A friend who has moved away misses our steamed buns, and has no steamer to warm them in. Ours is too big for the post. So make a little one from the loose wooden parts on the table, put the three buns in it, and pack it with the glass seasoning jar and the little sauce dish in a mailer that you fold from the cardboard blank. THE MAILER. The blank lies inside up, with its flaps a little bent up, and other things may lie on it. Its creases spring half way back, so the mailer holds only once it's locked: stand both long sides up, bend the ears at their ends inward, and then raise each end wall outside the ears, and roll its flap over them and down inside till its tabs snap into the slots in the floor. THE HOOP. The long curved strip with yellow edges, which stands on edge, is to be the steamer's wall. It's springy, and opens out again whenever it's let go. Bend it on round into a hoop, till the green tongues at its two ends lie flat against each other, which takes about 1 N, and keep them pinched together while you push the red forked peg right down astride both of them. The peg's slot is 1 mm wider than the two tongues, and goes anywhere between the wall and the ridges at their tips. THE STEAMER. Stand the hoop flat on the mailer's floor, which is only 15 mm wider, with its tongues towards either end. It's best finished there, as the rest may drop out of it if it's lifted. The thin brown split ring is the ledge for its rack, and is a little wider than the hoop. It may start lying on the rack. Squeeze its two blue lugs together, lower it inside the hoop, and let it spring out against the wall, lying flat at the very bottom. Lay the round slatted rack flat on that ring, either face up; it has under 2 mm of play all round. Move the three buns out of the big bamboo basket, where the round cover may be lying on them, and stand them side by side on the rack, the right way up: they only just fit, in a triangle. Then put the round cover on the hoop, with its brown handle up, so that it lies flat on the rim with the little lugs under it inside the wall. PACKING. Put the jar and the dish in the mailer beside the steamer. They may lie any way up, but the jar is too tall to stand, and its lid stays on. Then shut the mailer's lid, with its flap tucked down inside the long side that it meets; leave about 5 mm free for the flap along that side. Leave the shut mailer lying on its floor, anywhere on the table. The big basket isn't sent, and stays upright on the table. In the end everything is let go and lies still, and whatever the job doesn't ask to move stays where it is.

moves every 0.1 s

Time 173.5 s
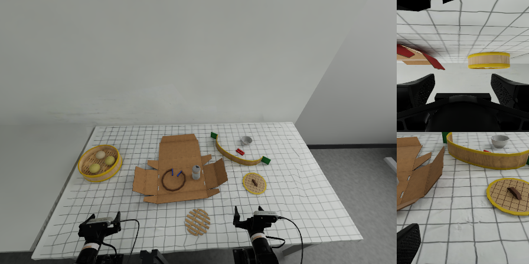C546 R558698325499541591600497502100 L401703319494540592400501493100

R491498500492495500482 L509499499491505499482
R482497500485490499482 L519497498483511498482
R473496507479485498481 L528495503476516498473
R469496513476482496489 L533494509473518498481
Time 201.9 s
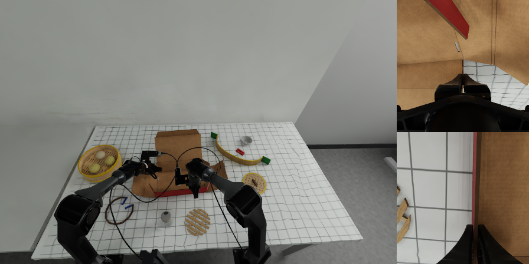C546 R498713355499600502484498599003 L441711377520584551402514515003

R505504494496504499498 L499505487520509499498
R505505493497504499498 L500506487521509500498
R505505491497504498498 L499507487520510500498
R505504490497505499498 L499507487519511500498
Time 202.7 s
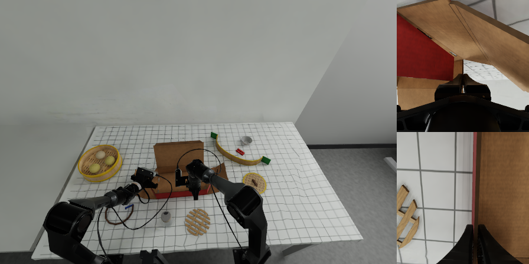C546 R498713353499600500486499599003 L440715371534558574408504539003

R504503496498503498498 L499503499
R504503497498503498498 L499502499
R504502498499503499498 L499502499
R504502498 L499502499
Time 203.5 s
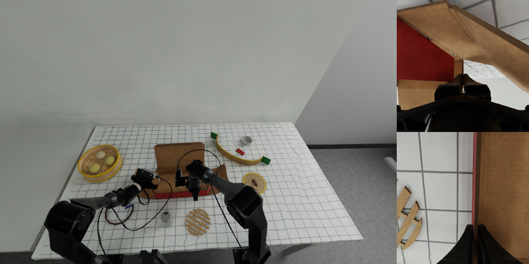C546 R498714352499600500488500599003 L440716371535556575409502541003

R502501500 L498501500
R502501500 L498501500
R502501500 L498501500
R502501500 L498501500
R502501500 L498501500
R502500500 L498501500
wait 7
R501500500499500499520
R501500500499500499520
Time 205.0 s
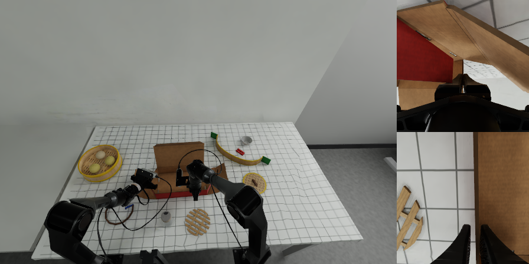C546 R500714352501600499494501600015 L439716372535556575408503540003

R498500500500497500535
R491499500501492502523 L504501498
R501484499502499506507 L504501498
R512468499502508509500 L504501498
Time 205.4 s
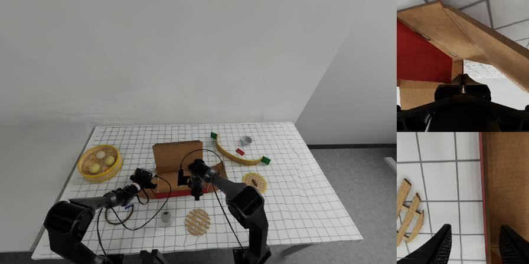C546 R502712352500600498495502600042 L439716372534556575408503539003

R533462498500525514500 L504501498
R549464498498538518500 L504501498
R555472498496546520500 L503501499
R553477500496548520500 L503501499
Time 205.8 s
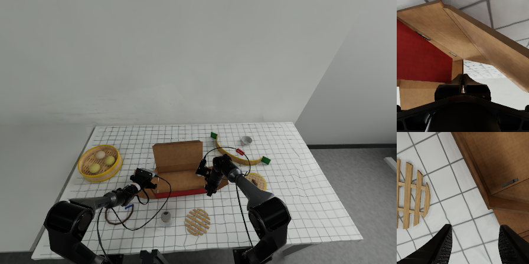C546 R520702350483599499537508593041 L439716372534556575408503539003

R549482509497549520500 L503501499
R547487517497549520500 L503501499
R545494530496549521500 L502500499
R545499541496549522500
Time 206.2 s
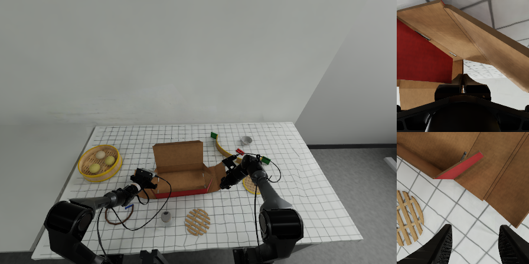C546 R537700353464593506578526556041 L439716372534556575408503539003

R542503547496544521500
R541506550496539519500
R533507545498529515500
R527508538499522512500
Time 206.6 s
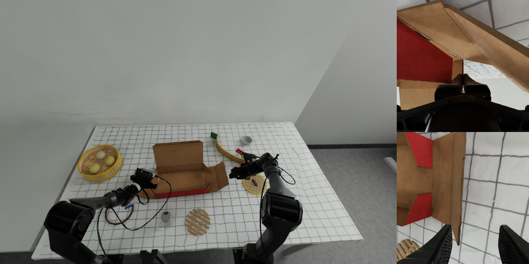C546 R548704365452586516587546517041 L439716372534556575408503539003

R515504526501512507500
R507499517503506503500
R502496511504502501500
R501496509504501500500
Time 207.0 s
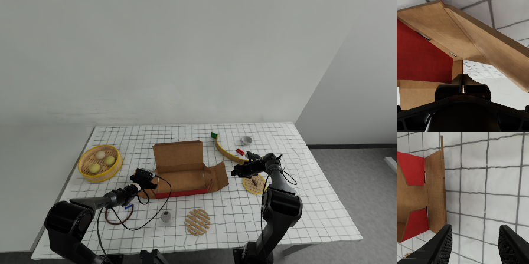C546 R551705368450584519586550510041 L439716372534556575408503539003

R501496509504501500500
R501496508504501499500
R501497507503500499500
R501498505
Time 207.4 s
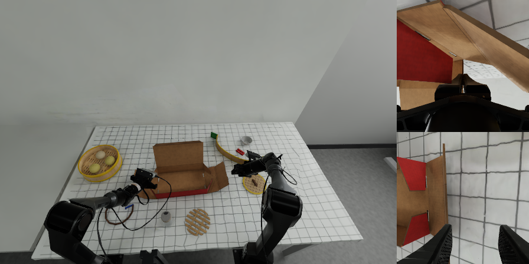C546 R551705370450584521586549510041 L439716372534556575408503540003

R500498503
hold
hold
hold
R494513504500499503500
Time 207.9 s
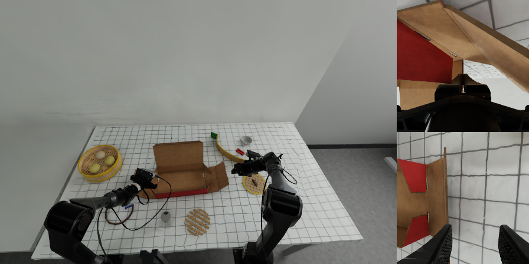C546 R551705370450584522586549511041 L439716372534556575408503540003

R488526509500497505500
R483532511500497507509
R479533509499497508509
R470521503499498511525
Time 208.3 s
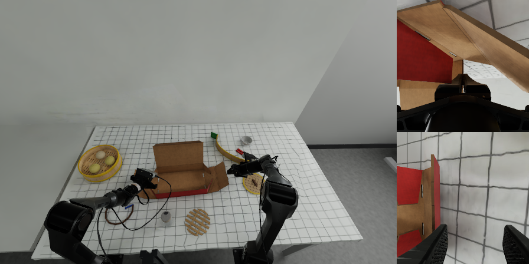C546 R546714374443580521582555513055 L439716372534556575408503540003

R463510498499498513521
R459502495498499514528
R456499493498499514520
R456499492498499510513
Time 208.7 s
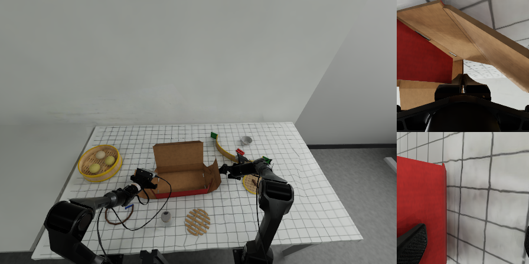C546 R534715374433571521574566512089 L439716372534556575408503540003

R456500491498499506505
R457500491498499503507
R457498491499499502505
R460495491
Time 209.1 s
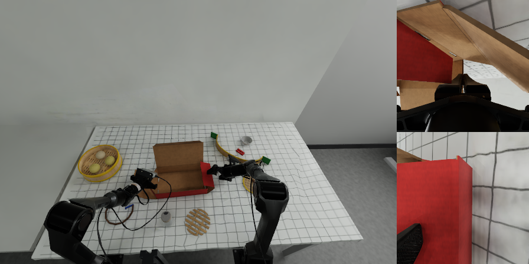C546 R521715373431569520572568512096 L439715372534556575408503540003

R463495491
R470490491
R475484492
R477481492
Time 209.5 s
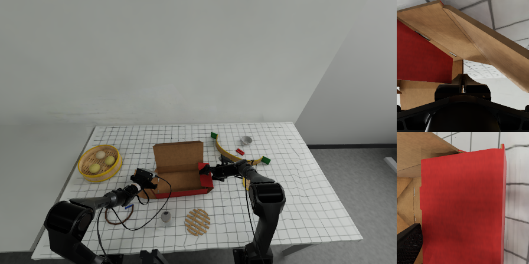C546 R511712371430569520572569512096 L439716372534556575408503540003

R477480493
R478483495
R476484495
R476485494499497502500
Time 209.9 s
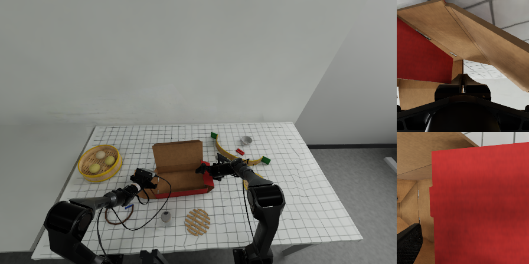C546 R507710371433571521574567510097 L439715372534556575408504539003

R477486492499497502500
R484490492499496502488
R490494493500497501488
R494499493500497496480
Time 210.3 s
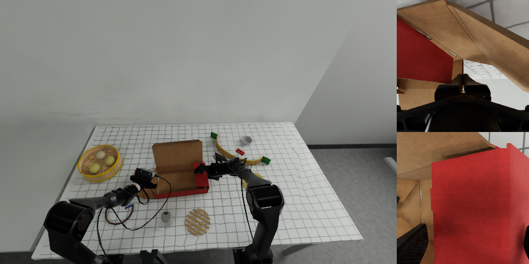C546 R505710371434572521575566510083 L439716372534556575408505538003

R496503494501497491485
R497507496502498482481
R497509497503499476487
R499510497503499472485
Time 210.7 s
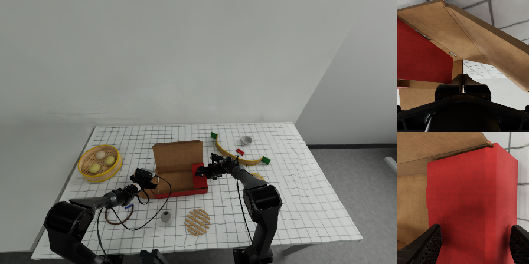C546 R506713371450584522587548513059 L439715372534556575408503539003

R500510497503500470490
R503511497502500472486
R504512498502500474490
R506515498502500477488
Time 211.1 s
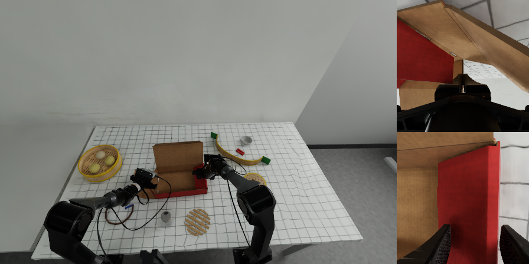C546 R508716371477594525597519515042 L439715372534556575408503540003

R507518498501500478491
R507518498500500483489
R507517497499501488492
R506514497499501492486
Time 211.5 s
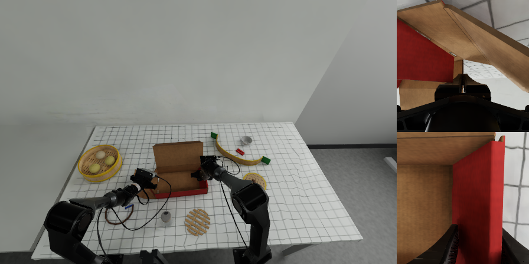C546 R511719371493596528599502515027 L439715371534556575408503540003

R506512496498500495489
R506509496498500496484
R506507496499500498488
R505506496499500499486
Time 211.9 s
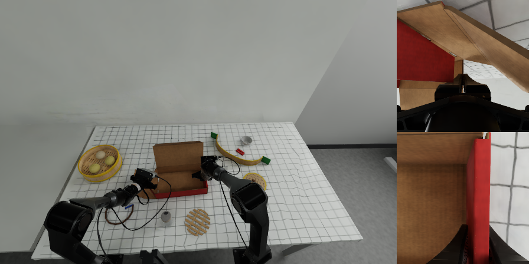C546 R513720372497596528599499515011 L439716371534556575408503540003

R505506496499500499488
R504505496499500499492
R503505496499500499492
R503505495499500499492
R503505495
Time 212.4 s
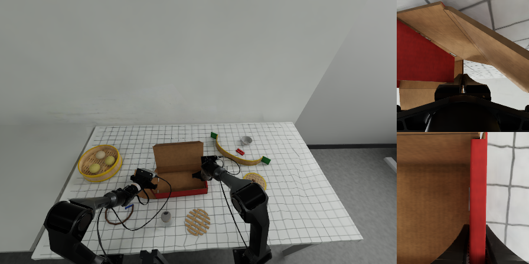C546 R513720372497596528599499515009 L439716371534556575408502540003

R503505495
R503505495
R503505496
R503505496
R503505496
R503505496
R503505496 L500500500500500500514
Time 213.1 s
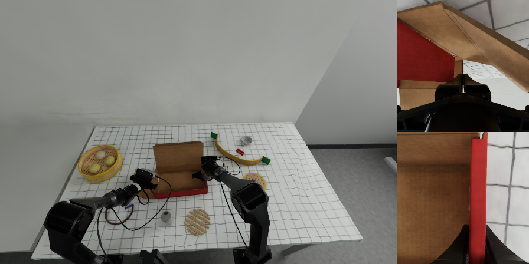C546 R513720372496596528599499515009 L439716371534557575408502540004

R503505496 L500500500500500500510
R502505496 L500500500500500500518
R502505496 L498499501500500500512
R503505496 L497476501501499501506
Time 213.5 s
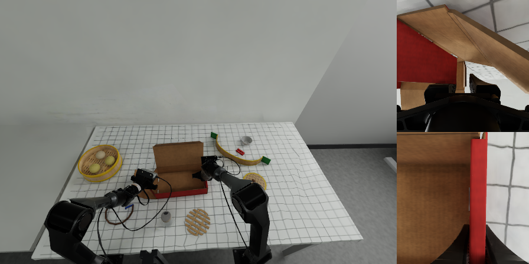C546 R513720372496596528599499515009 L439716371535558574409503540023

R503505496 L496452501
R503505496 L483441498500495506500
R502504496 L471440496500492511500
R503504496 L458460492493489516517
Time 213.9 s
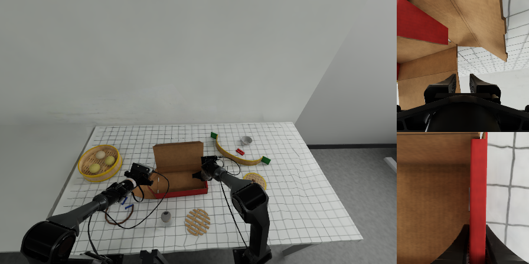C546 R513720372496596529599499515009 L433701368525563574407496536027

R503505496 L451478489487488518517
R503505496 L452489488482490514508
R503504496 L455493488479491508500
R503504496 L466494490481493498500
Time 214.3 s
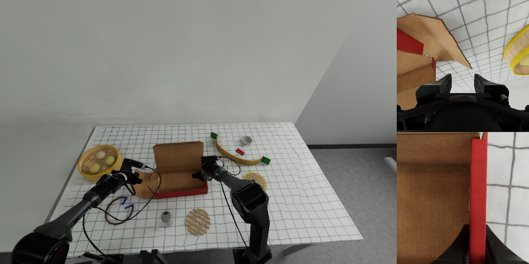C546 R513720372496596529599500515009 L417699362507580559404488527039

R503504496 L474494492483493491500
R502504496 L478497494485493485500
R502504496 L479499495486492481500
R503504496 L480503496487489475500
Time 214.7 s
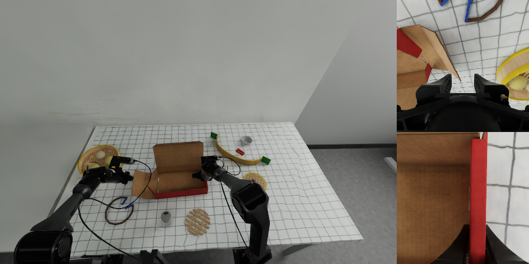C546 R513720372496596529599500515009 L410699358515589544402509516039

R503504496 L482506496487487471500
R503504496 L489514498486486465500
R503504496 L497519499485486462500
R503504496 L501511501491491473500
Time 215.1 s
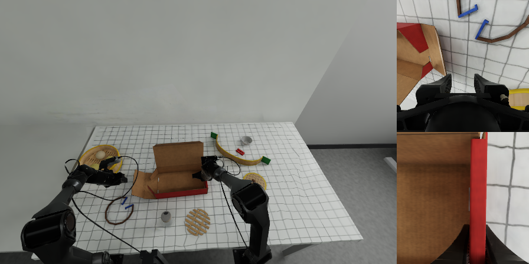C546 R513720372496596529599500515009 L408705355541585532411546493039

R502504496 L502500504497496486500
R502504496 L501493505502499495500
R503504496 L500492506503500498500
R503504496 L499493505503500499500
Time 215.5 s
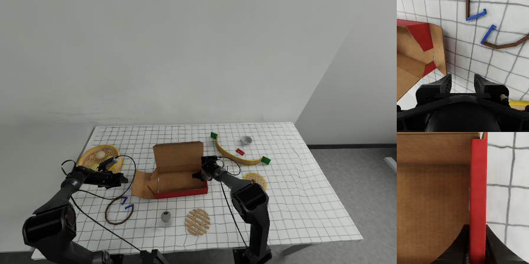C546 R513720372496596529599500515009 L409706355547583531415552489039

R503504496 L499493505503500499500
R502504496 L499494504
R503504496 L499496503
R503504496 L499497501
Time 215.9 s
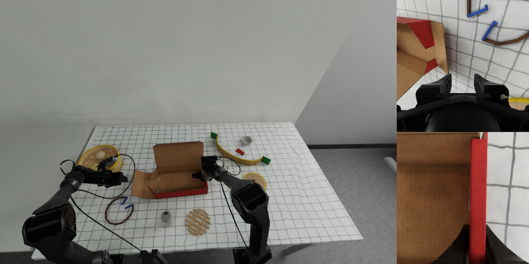C546 R513720372496596529599500515009 L409705356548582533416553490039

R503504496 L500498501
R503504496 L500499500
R502504496
R502504496 L505513500501500498500
R502504496 L510527501501501496500
R503504496 L516534501501500493513
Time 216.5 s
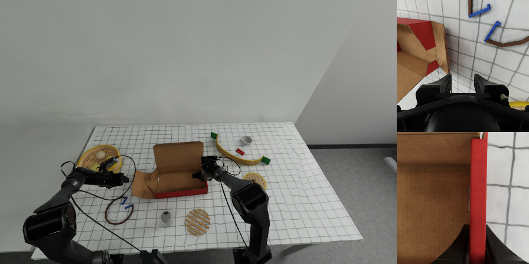C546 R513720372496596529599500515009 L411708356551579534418556492043

R503504496 L519535502500499492513
R503504496 L528523502501499490527
R503504496 L536512502501500488522
R503504496 L541505502501501488527
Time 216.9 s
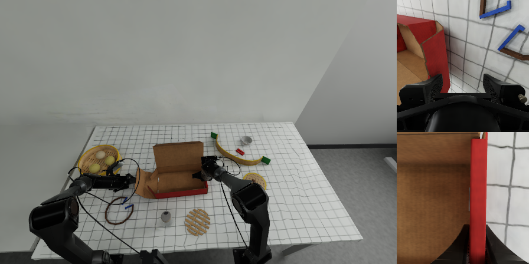C546 R513720372496596529599500515009 L420714358560572536425566493076

R502504496 L543504501500501488517
R502504496 L542504500499500492512
R503504496 L541504499498500496506
R503504496 L541504499498500499507
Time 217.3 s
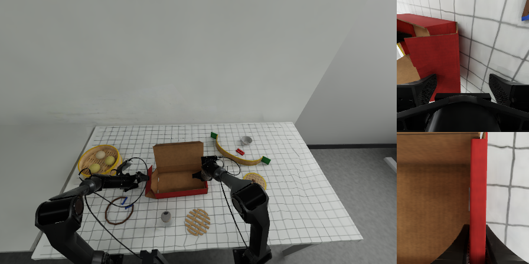C546 R513720372496596529599500515009 L433713360565566537431572494094

R503504496 L540504499
R502504496 L537502498
R502504496 L533500498
R503504496 L527493498
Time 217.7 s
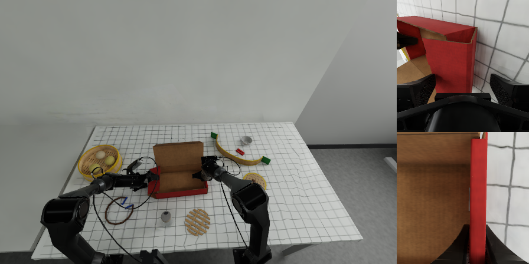C546 R513720372496596529599500515009 L445713360566566536431572494097

R503504496 L523486499
R503504496 L521483501
R503504496 L521483501
R503504496 L522487501
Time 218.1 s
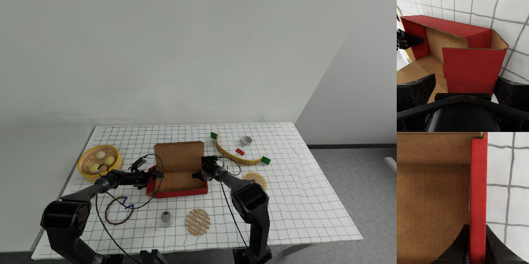C546 R513720372496596529599500515009 L450709361564568537430571492097

R502504496 L526487499
R501504496 L524489498
R501504496 L522490497499503498500
R501504496 L514495496499503498487
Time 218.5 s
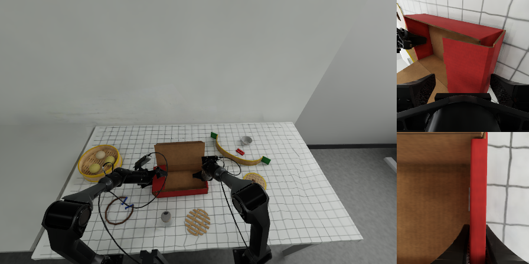C546 R513720372496596529599500514009 L455707362563568537429570491095

R500504497 L507499496499502499487
R500504497 L503504497499501506480
R500504497 L500509498499501512485
R500504497 L500513499498500520481
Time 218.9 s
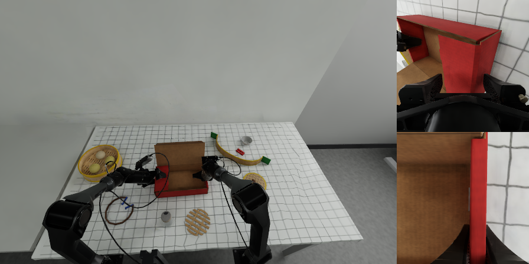C546 R513720372496596529599500514009 L454709362558574536424564491069

R500504497 L500515499498500526487
R500503497 L500516499498500529485
R500503497 L499517499498499530490
R500503497 L496519498498499529487
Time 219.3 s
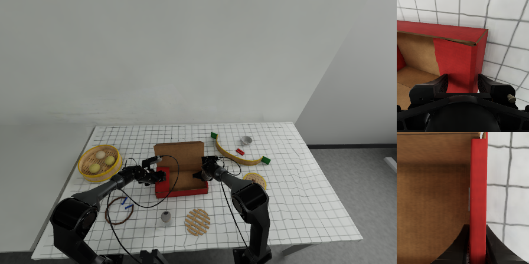C546 R513720372496596529599500514009 L452713362532589533407537491050

R500503498 L494519498498499527490
R500503497 L492520498497500524487
R500503497 L491521498497499522491
R500503497 L491520498498499516489
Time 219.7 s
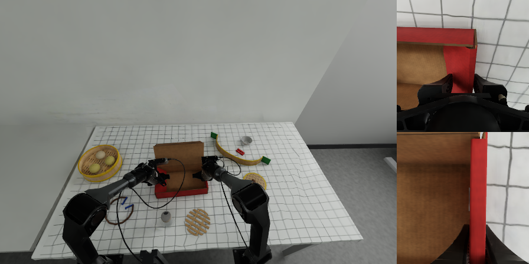C546 R513720372496596529599499514009 L450718361509595530401512490034

R500503498 L493519498498499512493
R500503498 L493515498499500508487
R500503498 L493512498499500506489
R500503498 L493509498499500504484
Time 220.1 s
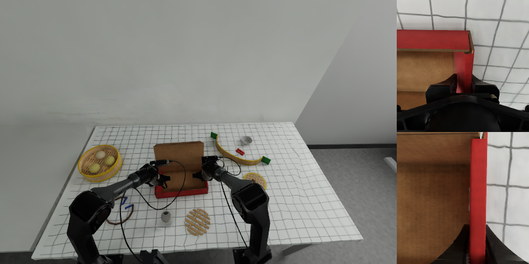C546 R513720372496596529599499514009 L448721361501595530401505490018

R500503498 L492508497499500503489
R500503498 L493507497499500502486
R500503498 L493507497499500501488
R500503498 L495506497500500501493
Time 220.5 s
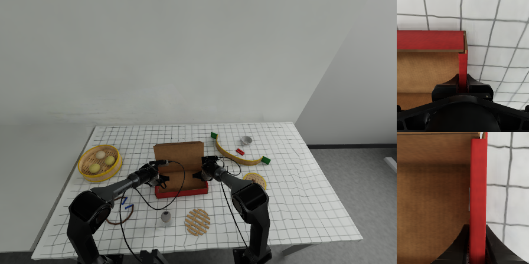C546 R513720372496596529599499514009 L447721361500596529401503490008

R500503498 L496506497499500501493
R500503498 L496506497499500501493
R500503497 L496506497
R500503498 L496506497
R500503498 L496506497
R500503498 L496506497
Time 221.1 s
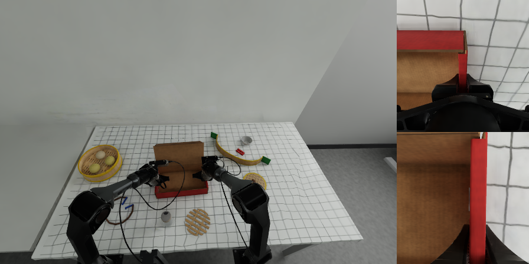C546 R513720372496596529599499514009 L447721361500595530401503490008

R500503498 L496506497
R500503498 L496506497
R500503498 L496506497
R500502498499499500514 L496506497
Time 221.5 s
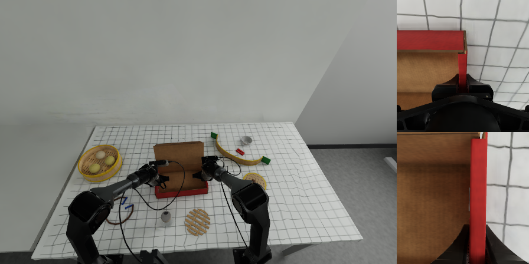C546 R513720372496596529599499515010 L447721361501595530401504491008

R500501499499499500506 L496506497
R500499501500500500516 L496506497
R497488508504500502511 L496506497
R497462504506501503507 L496505497
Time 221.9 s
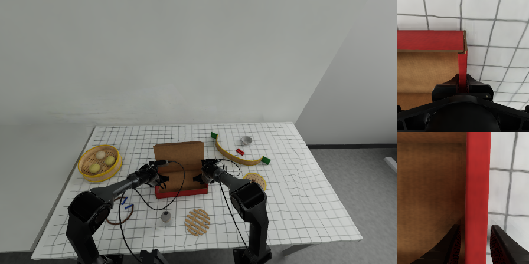C546 R514724368499597524599497515027 L447721361501595530401504491008

R498439497506501503500 L497505497
R495420493513497501500 L496506497
R490411495520494501500 L496506497
R481419505530490500500 L497505497
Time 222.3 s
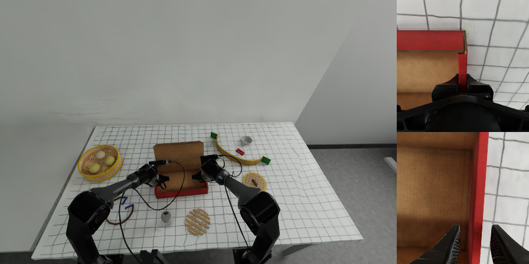C546 R513705364499595533598494521027 L447721361501595530401504491008

R476431512535488500500 L496505497
R471445518535488502483 L496505497
R466451523534488505483 L497505497
R462454526531489510481 L497505497
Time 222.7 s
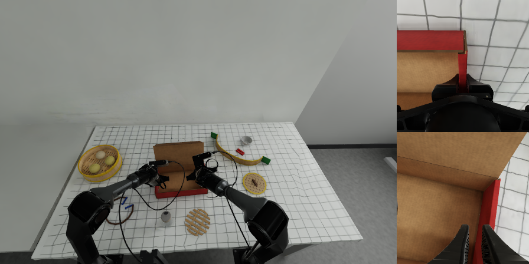C546 R505694369494580560594483531006 L447721361501595530401504491008

R459455526529489513489 L496505497
R454458531524488518500 L497505497
R448462535520488520500 L497505497
R455475537514490517500 L497505497
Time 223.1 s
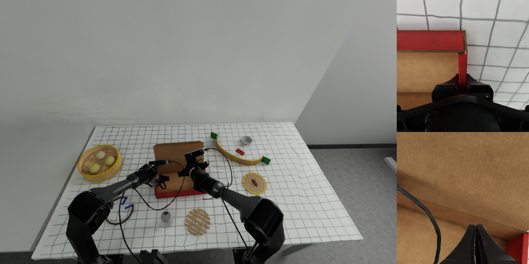C546 R490689378476563574591489539000 L447721361501595530401504491008

R466483539509493514500 L497505497
R481484541506496510500 L497505497
R489480543505498507500 L497505497
R493480543506499506500 L497505497
